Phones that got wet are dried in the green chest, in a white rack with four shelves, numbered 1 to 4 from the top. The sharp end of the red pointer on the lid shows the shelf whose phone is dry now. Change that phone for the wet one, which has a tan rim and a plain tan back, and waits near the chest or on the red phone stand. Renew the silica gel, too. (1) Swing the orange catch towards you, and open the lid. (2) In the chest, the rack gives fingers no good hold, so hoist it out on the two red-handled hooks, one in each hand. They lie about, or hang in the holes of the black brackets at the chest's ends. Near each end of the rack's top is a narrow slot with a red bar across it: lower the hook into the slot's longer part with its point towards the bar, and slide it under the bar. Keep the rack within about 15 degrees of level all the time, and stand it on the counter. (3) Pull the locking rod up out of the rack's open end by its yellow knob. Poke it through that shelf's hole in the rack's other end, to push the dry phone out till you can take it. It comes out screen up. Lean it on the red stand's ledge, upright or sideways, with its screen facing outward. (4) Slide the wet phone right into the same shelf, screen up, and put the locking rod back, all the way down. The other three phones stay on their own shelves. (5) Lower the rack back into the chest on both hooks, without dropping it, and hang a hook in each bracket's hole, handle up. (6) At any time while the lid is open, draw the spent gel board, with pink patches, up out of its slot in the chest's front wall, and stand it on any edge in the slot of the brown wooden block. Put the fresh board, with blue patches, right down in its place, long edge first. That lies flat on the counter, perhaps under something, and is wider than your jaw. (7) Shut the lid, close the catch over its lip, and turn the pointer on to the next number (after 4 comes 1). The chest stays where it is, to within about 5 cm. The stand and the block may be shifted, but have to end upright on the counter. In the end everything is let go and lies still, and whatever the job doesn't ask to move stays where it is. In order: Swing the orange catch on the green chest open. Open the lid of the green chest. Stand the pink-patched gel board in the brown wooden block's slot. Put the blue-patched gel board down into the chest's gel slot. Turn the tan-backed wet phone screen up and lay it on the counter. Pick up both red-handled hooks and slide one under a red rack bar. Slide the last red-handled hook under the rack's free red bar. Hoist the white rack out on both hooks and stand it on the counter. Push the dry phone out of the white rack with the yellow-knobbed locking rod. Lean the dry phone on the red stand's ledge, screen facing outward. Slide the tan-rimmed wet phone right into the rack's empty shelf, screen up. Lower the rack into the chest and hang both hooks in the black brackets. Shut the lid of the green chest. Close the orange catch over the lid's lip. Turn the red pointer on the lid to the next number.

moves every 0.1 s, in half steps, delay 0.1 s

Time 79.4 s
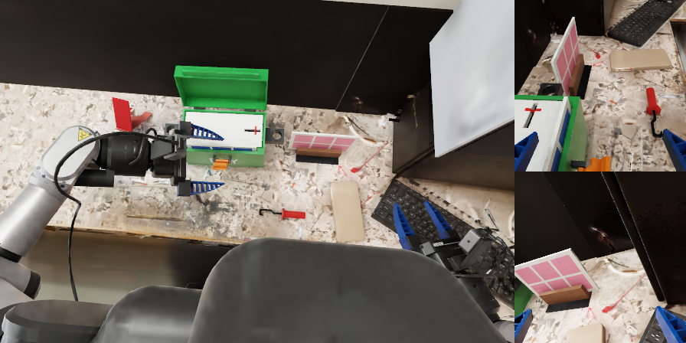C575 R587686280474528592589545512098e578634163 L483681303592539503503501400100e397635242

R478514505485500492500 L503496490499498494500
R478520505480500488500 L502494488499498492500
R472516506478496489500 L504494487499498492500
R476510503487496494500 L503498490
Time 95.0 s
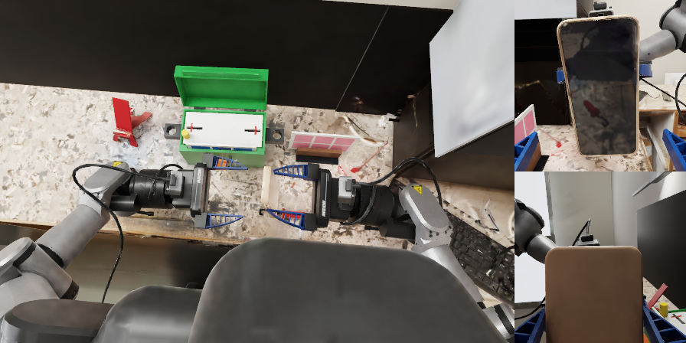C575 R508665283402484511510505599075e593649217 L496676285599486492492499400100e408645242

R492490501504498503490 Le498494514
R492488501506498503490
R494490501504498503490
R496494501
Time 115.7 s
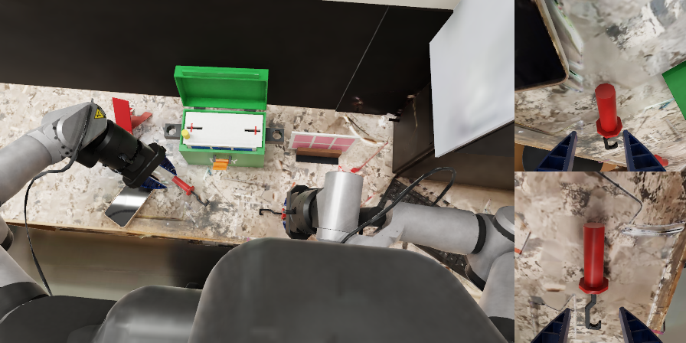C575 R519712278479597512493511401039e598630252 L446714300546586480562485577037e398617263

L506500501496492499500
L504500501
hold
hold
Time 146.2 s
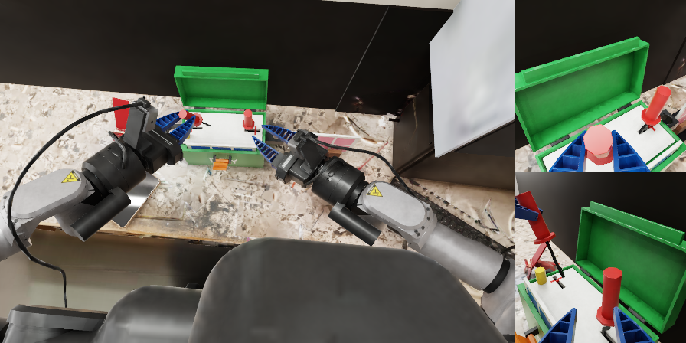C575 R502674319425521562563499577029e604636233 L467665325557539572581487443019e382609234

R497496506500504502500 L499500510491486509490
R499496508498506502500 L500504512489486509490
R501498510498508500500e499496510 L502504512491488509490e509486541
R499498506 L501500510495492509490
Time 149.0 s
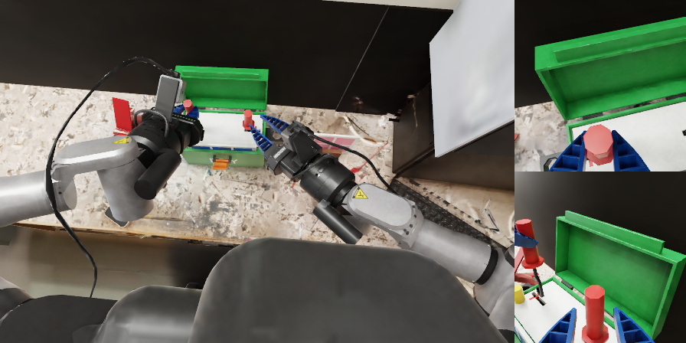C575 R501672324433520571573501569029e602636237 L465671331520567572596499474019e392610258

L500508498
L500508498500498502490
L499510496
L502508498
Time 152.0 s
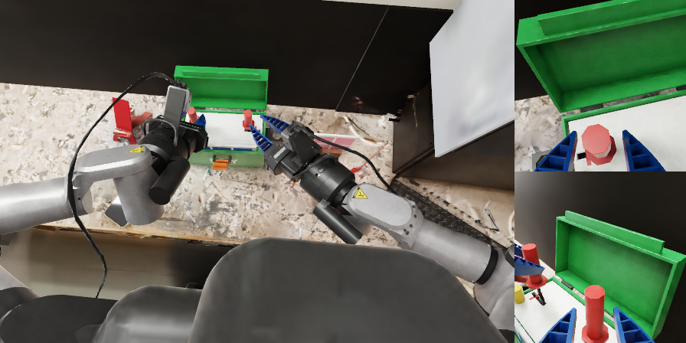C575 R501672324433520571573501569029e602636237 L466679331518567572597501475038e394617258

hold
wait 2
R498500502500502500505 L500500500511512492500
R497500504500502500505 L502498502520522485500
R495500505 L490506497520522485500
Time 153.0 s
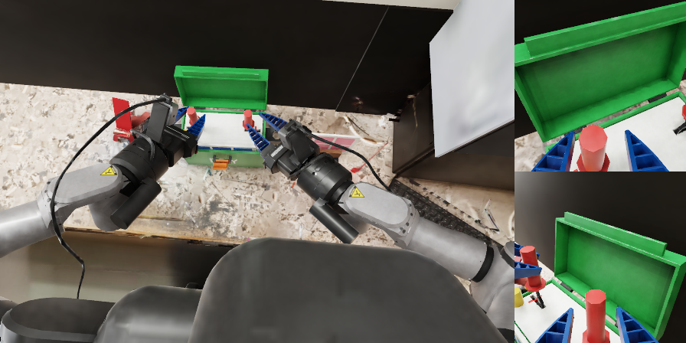C575 R500672325433520572573501568034e601636239 L467678332547545576587493451040e388618243

R497502506 L494504501522522483500
R497502506498500498500 L490504501522522483500
R499504506 L484502504522520483500
R499502506 L483498506522518481500
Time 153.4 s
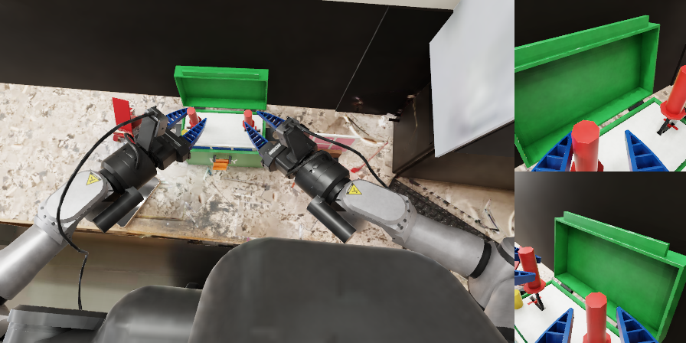C575 R499672326433521571573502568034e600636240 L469678331566526571574493434040e394635227

R499502504 L487496508521518479500
R497502504 L493494507522520481500
R497502504 L495490509522522481500
R497502506 L497490508522524481500
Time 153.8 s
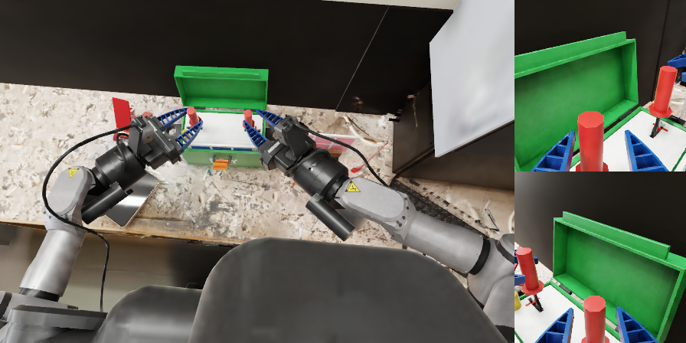C575 R498673327433521571573501568034e600636242 L467678330579506561562495421040e408649226

R495502505 L497490510524524481500
R499502504 L499492510515512488500
L499494510503502496500
L501496504
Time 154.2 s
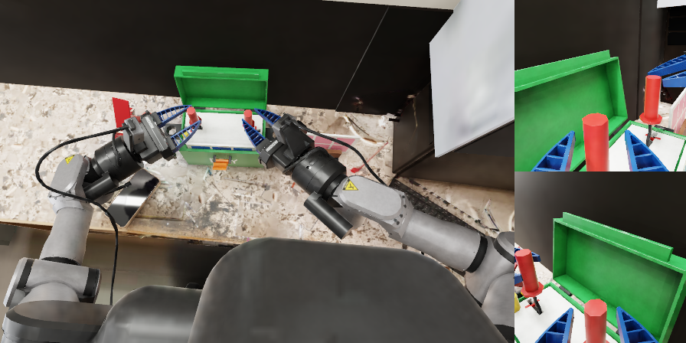C575 R498673328433521571573501568034e599636242 L467677331586491551551500414040e415651239

L500496502
L498496502
L498496502
L498496502
L500496502
L498496502
L498496502
L498496502
L500496502
L500496502
L498496502
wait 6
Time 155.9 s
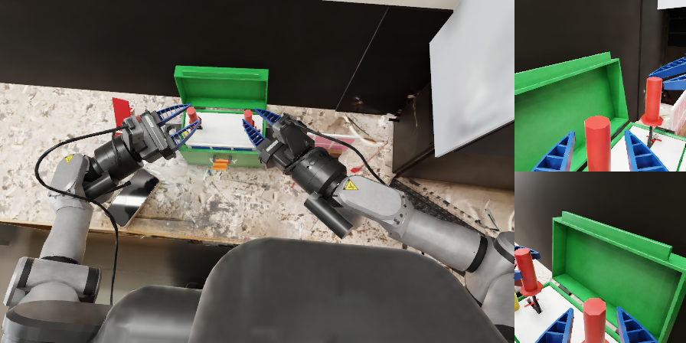C575 R498673328433521571573501568034e599636242 L467677331586491551551500414040e415651239

hold
R498502502500500500496 L500500500500500500490
R497502504 L500500500500500500490
R495500505 L502500500500500500494
R493500505 L502500502
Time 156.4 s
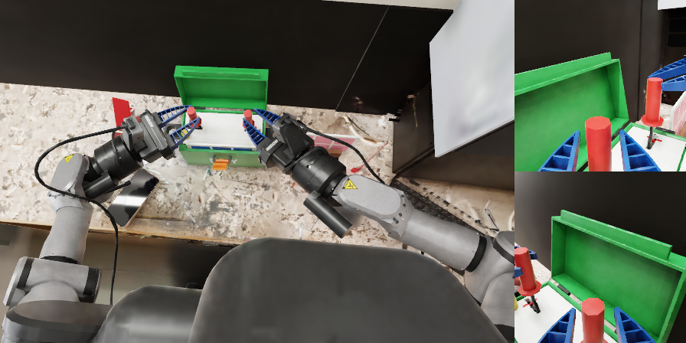C575 R498673328433522571573501568031e599636243 L467677331586491551551500414032e415651239

R493502505
R495502505
R494502503
R492502503 L502500500
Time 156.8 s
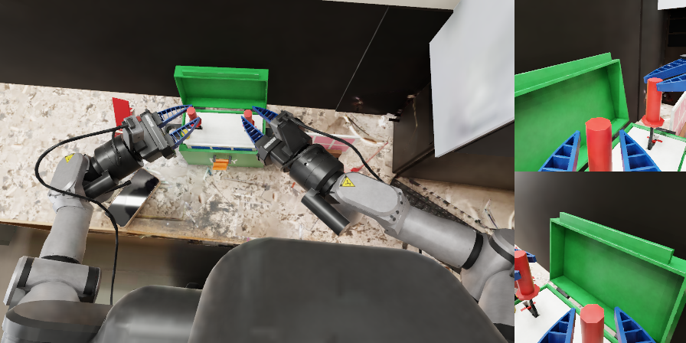C575 R497673330433521572573501568030e598636244 L467677332586491551551500414031e415651240

R492504503 L502498500
R496502503 L500498500
R498502500500500500469 L500500500500498500469
R498500500502500500469 L500502500500498500469
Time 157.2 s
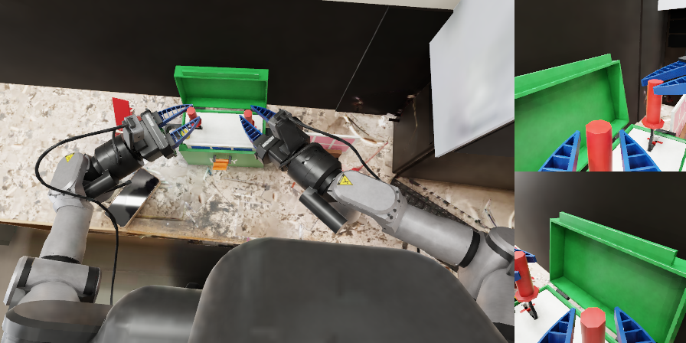C575 R496674330433521572573501568024e597637244 L467676332586491551551500414025e415651240

R498500500500500500483 L500502498500500498482
R500502500500502500483 L500502498500500498483
R500500500500502500483 L500502500500500500483
hold
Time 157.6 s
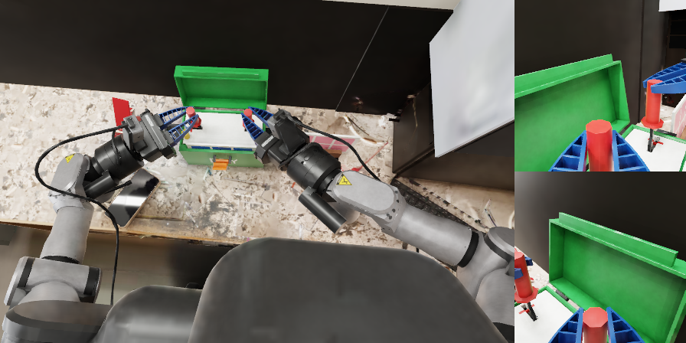C575 R496674331434521572574501568018e596637244 L467676332585490551551499414019e415651239

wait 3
R506500499 L496498499
R512498498 L490496499
R514498500 L484496500
R514498500 L482498500
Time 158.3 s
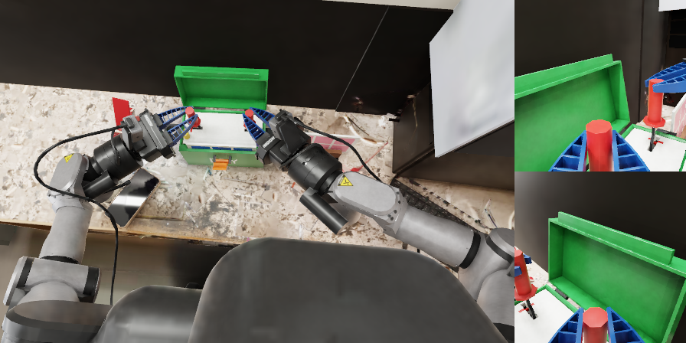C575 R497674330434521572574501567018e597637244 L466676332586491551551500414019e414651240

R510498501 L490498501
R510500499 L490498501
R510500499 L488498502
R510500501 L488498502
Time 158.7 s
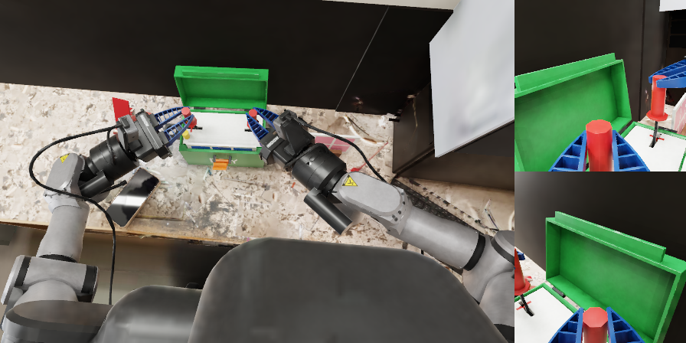C575 R499674330434521572574501568018e598636243 L464676332586491551551499414019e414650240

R506498501 L494498501
L496498501
R502492500 L498490500
R502484500 L498482500
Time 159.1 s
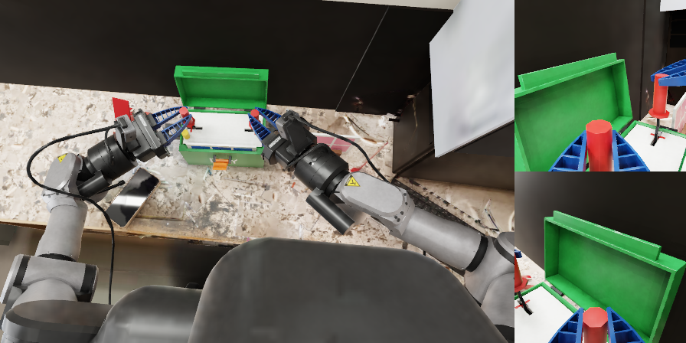C575 R499673330434521572574501567018e599636242 L463676332586491551551499414019e413650240

R500480500 L498480500
R498482500 L496482499
R498484500 L498480498
R498480500 L500478500
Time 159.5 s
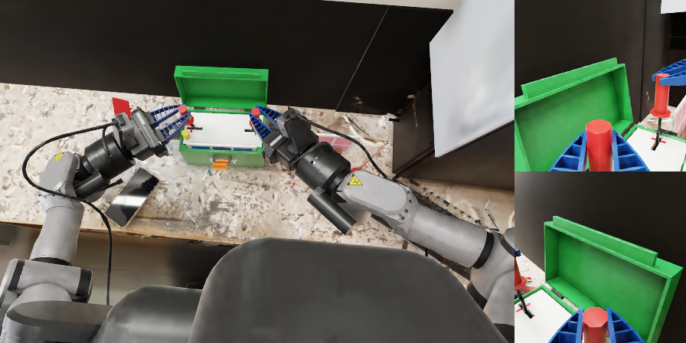C575 R500671330434522572574502567018e600634244 L463674332585491551551499414019e412649238

R498480502 L500482502
R496486503 L498488500
R496490503 L498490500
R497490504 L498490502
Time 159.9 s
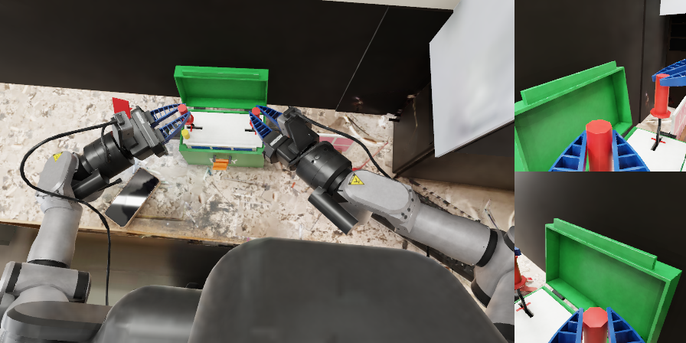C575 R500670330434522572574501567018e601632244 L463672332586492551551499414019e411649238

R499490504 L498490502
R499490504 L498490502
R499490504 L498490502
R499490504 L498490502
R499490504 L498490502
R498490502 L500492502
R498492502 L500496500
R498496500
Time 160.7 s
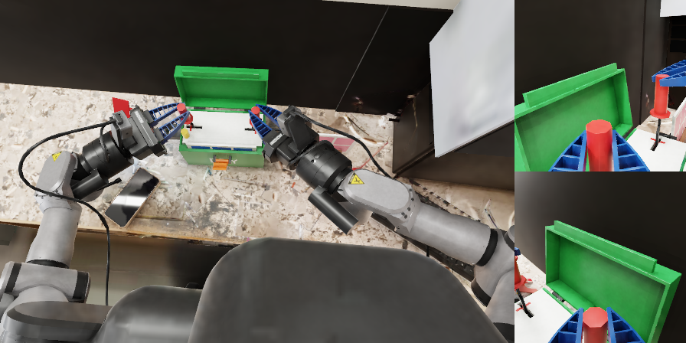C575 R500669330434522572574501567018e601632245 L463672332585491551551499414019e410649237

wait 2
R498472502 L500474500
R498446502 L500450500
R496430501 L500438498
R496434499 L500440498
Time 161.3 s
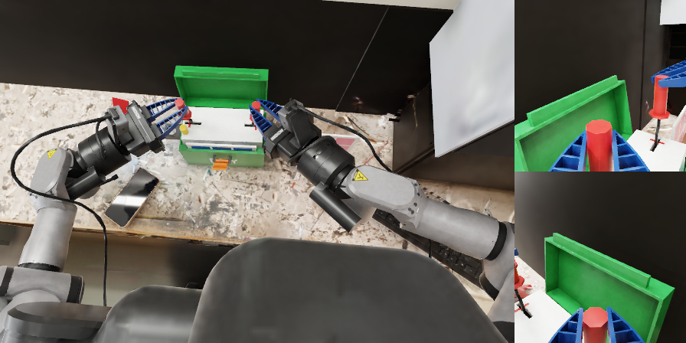C575 R500663331435522572574502567018e603627248 L463665332585491551551499414019e408647235

R496434499 L500440498500498500490
R494432499 L498440498
R494432499502496498490 L500440498
R496432501 L498438498
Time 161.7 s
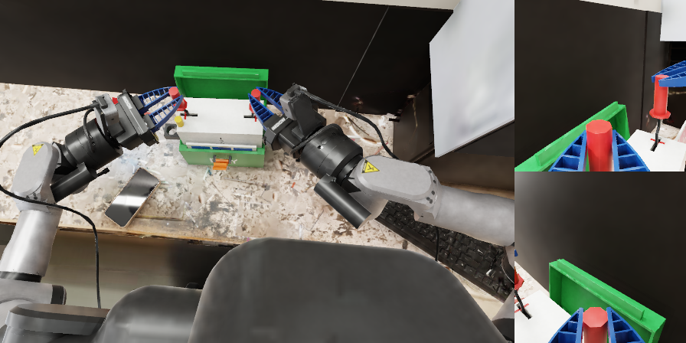C575 R500650331434522572574502567018e606618253 L463653332585491552552499415019e402644232

R496432501 L500438498e485486490
R496432501 L498440500e487488490
R497444492504496499490 L501450492500496500490
R500454486504494499490 L502460482500494500490
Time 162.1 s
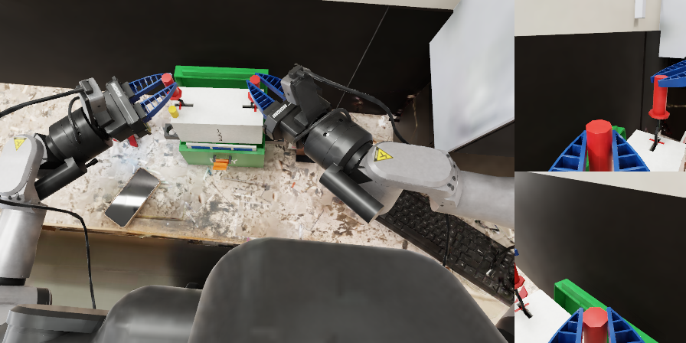C575 R500638331434522571573501568018e608607256 L463640332585490552552499415019e399640230

R504476481 L504482471
R501486480502494500490 L504496469500496500490
R503496477500494500490 L504504471500494500490
R504498481500494500490 L505504475
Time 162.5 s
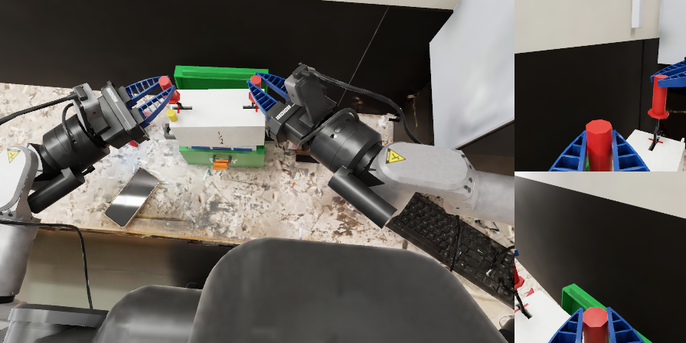C575 R500634327431522569571500570018e611603255 L463636327583490555555499417019e397639223

R504498481500494500490 L503502475500494500490
R503498479 L503502473500492500490
R503498477500494500490 L504502471500494500490
R503498477500494502490 L504504471498494500490
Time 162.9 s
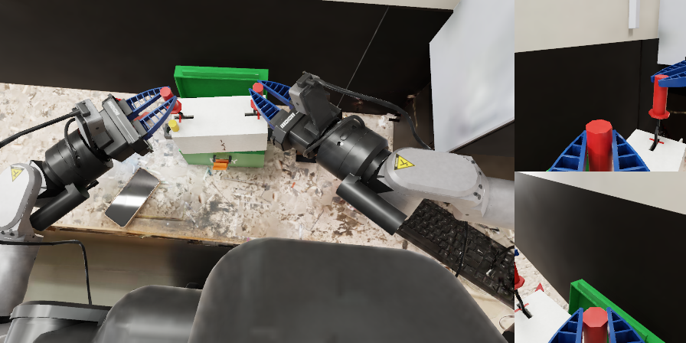C575 R501633323429522567568500573018e613602252 L464636322581490558558499419019e397639216

R504498481500494502490 L505502473
R504500481 L505502473500494500490
R503500479500494500490 L503502473500494500490
R503498477500492500490 L502502469500494500490
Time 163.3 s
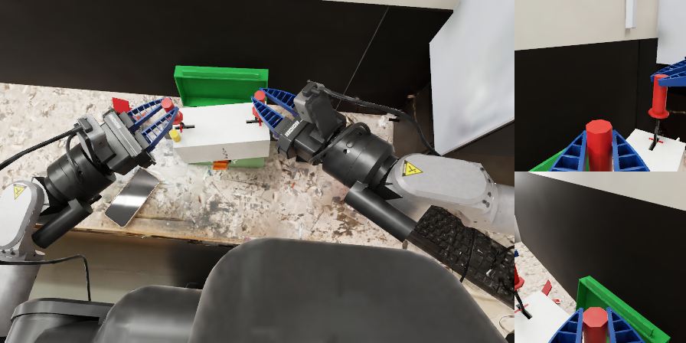C575 R502633319426522564566500575018e615601250 L465636316579490561561499421019e398639209

R501498478500492500490 L504502469500492500490
R502500482 L503502473500492500490
R502500482500494500490 L503502473500494500490
R501500478500492500490 L502502471500494500490
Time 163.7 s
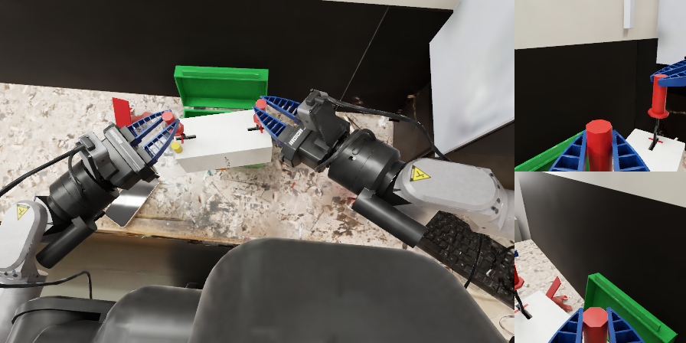C575 R502633315424522561562500578018e617600247 L466636311576490564565499424019e401638200

R501498480500494500490 L502502469498492500490
R501500480498494502490 L502502471498492500490
R501500480498494502490 L502502471500494502490
R501500480500494500490 L502502471500494500490
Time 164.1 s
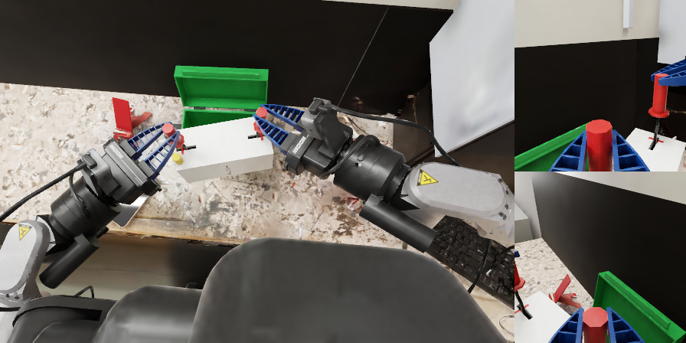C575 R502633311421522557558500581018e618599245 L466636305573490568568499427019e404636192

R501500480500492500490 L502502471500492500490
R501500480500492500490 L502502469500492500490
R502502482500494500490 L502502469498492500490
R502502482500494500490 L502504471498492500490
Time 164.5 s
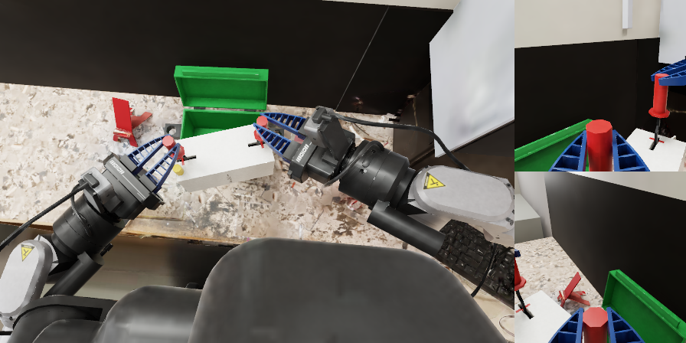C575 R502633307418522553554500584018e620598242 L466636299569490571572499430019e408635184

R501502480498494500490 L504504471500492500490e539492459
R504502481498494500490 L504504471500492500490
R503502479500494500490 L504502471500494500490
R504502481500494500490 L504504469498494500490
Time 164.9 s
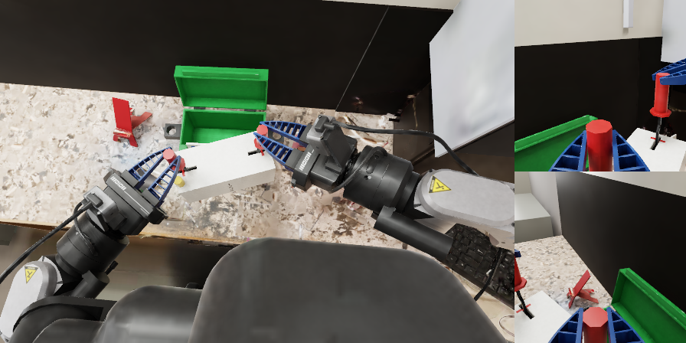C575 R502633303416522549550500587018e621598240 L467636293566490575575500434019e415632176

R502504482498494500490 L504504471498492498490
R506510483500494500490 L507510473498494498490
R508514483 L509514475500494500490
R510518485498496500490 L511516474
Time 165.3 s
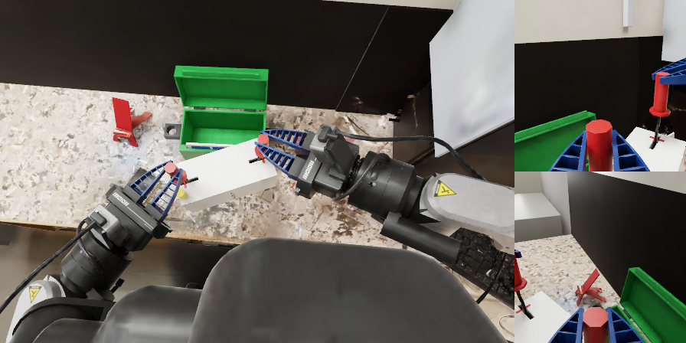C575 R503634299413521545546499589018e622598237 L468638288563490577578499437019e422629169

R510516483 L509516477498494498490
R508514487498496500490 L509514479
R511520491 L510520487
R513526494 L513526492
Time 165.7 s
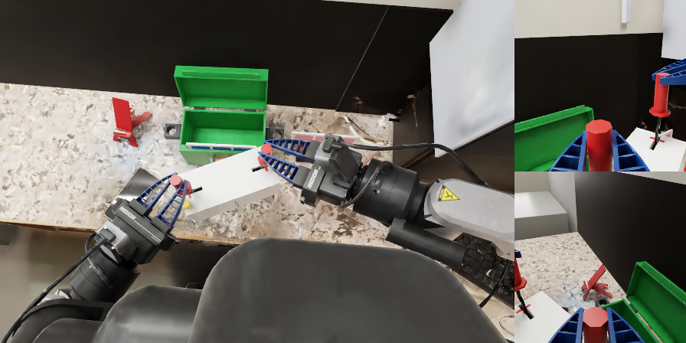C575 R504637296412521542543500590018e623600234 L469640284560490579579499439019e429627165

R516530496 L513528494
R516528496 L515526494e496502503
R514524496 L513522494e488500504
R512524498498504500490 L514524496
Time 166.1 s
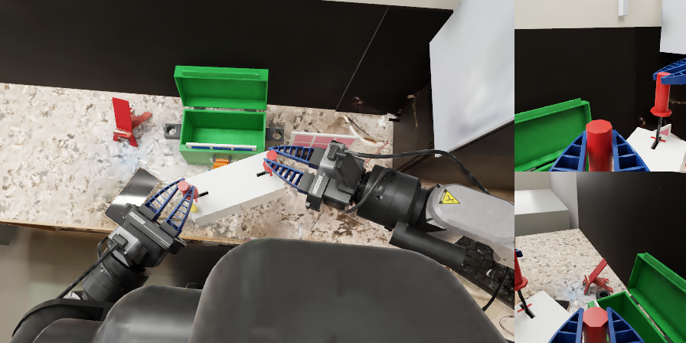C575 R507642294412522542543500590018e623604230 L472645283560490579580499440019e431628165

R514526498 L514524498
R514528498 L514526498500502500490
R516530498 L516526498e493512509
R514526498500504500490 L514522498e489508509
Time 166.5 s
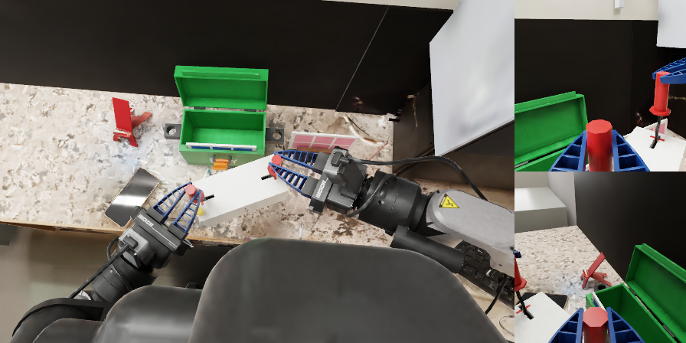C575 R509647294412522543544500590018e623608226 L474650282560490579579499439019e430630166

R514526498 L514522498500502500490
R514526498 L514526498
R514528498 L516528498500502500490
R514528498 L516526498
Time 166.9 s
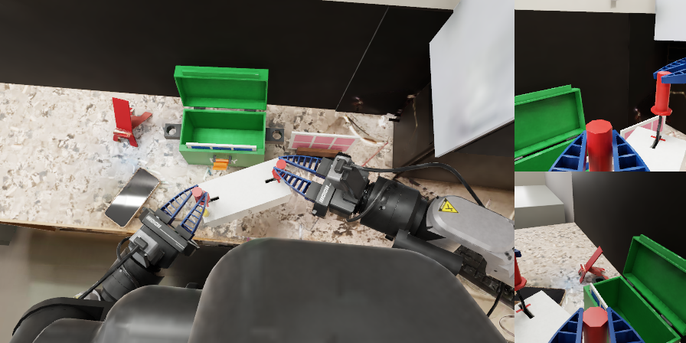C575 R512652293413522544545499589018e623611222 L476655282561490579579499438019e430632168

R512526498498504500490 L514522498500502498490
R514526498 L514522498e489510511
R514526496 L516524498500504500490e487510512
R514528496 L518528498
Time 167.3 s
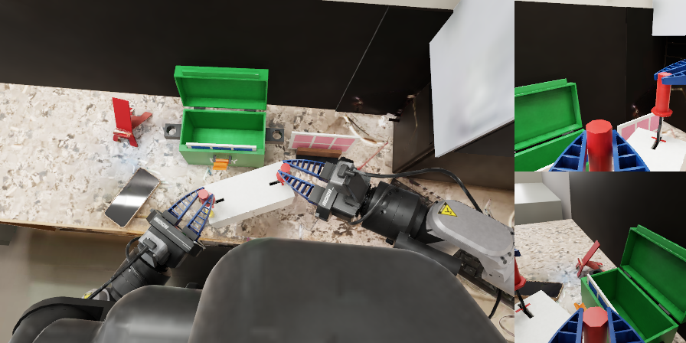C575 R514656293413522545546499589018e622615219 L478660282562490578578499438019e430634170

R514528496 L516526498
R514524498498504500490 L514522498
R512522498 L514520498e493508511
R510524499 L514520498e489508511
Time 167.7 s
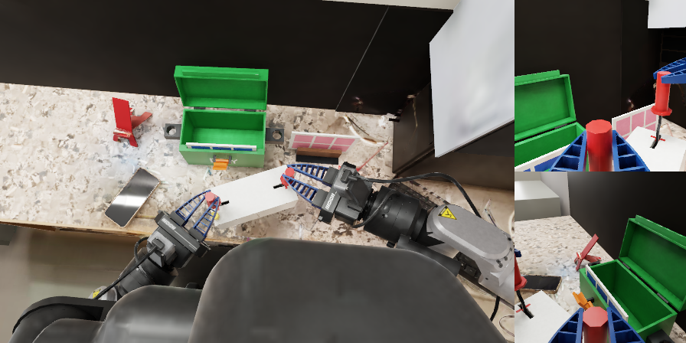C575 R516661292414522546547499588018e621618215 L481665282563490577578499437019e430637172

R510524497 L514522496498504500490
R510520497 L512520496
R508518497 L512516496
R508516499 L510514499
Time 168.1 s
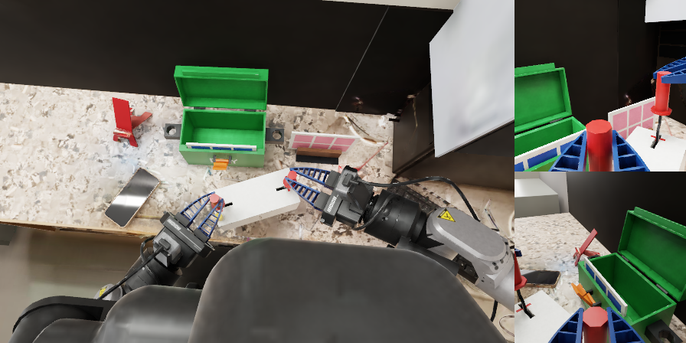C575 R518665292414522546547499588018e620620213 L482669281564491577577499436019e429638173

R506512499 L508510499
R504510499 L508510497
R504512499 L508512497e489506509
R504514499498502502490 L506512499e485506512
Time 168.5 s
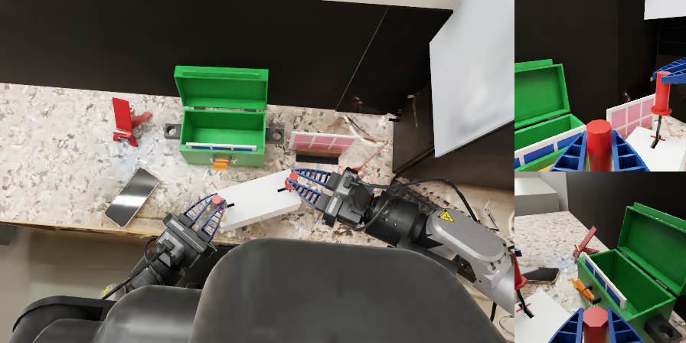C575 R519668291414522546547499588018e619621212 L483671281564491577577499436019e430639174

R502512500 L506510497
R500510498 L504510497
R500508498 L506508497
R502510498 L506508499
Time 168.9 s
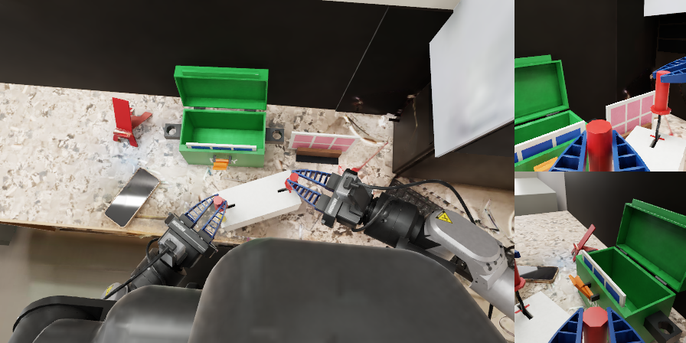C575 R519670292414522547548500588018e618623211 L483673281564491577577499436019e428640176

R502508498 L504504499
R500508498 L504504497e491504507
R500508498 L504506497e489504509
R500508498 L506510497
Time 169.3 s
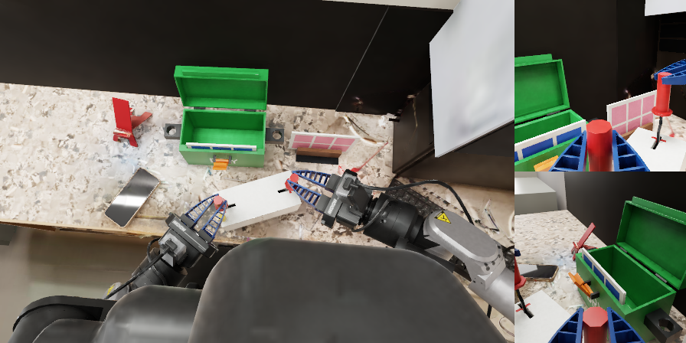C575 R520671292414522547548500588018e618624211 L483674281563491577577499436019e428640176

R500510498 L504508497
R499510496 L504506497
R499510496 L504508497
R499510496 L504510499
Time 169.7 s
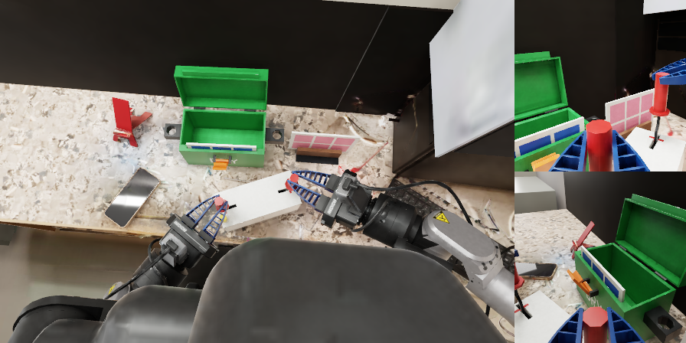C575 R520672292415522547548499588018e617625211 L484675281564490576577499436019e427641177

R497508496 L502512500
R497506496 L502510498
R499506496 L502508498e493502505
R499506496 L502506498e493500505
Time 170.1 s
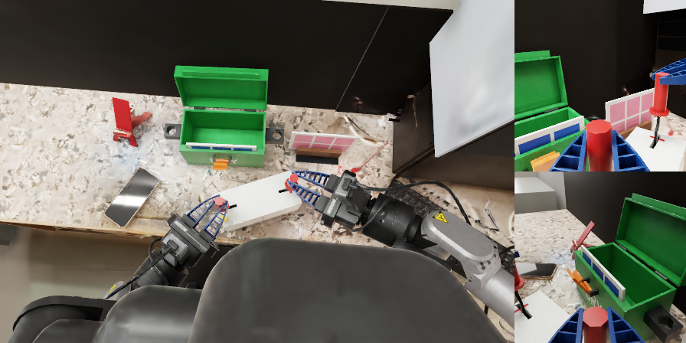C575 R520673292414521547548499588018e617626211 L484676281564490576577499436019e427642178

R499506494 L503506496
R499506494 L503506496
R499506496 L504508497
R499506496 L504508497
R499506494 L503506496
R499506494 L503506496
R499506496 L503506496
R499506496 L503508496
R499506494 L503508496
R499506494 L501508496
R499506494 L501508496
R499506494 L504506497
R499506494 L503506496
R499504496 L503506496
